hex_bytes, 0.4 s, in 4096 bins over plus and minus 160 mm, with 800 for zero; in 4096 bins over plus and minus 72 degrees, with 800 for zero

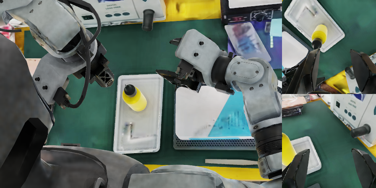R -96 619 270, -85 31 43, 45 1 89, 56. L -204 550 223, -1 100 -1, -69 0 72, 41. Camera 698, -22 93 30, 97 23 0

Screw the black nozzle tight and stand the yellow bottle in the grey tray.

done
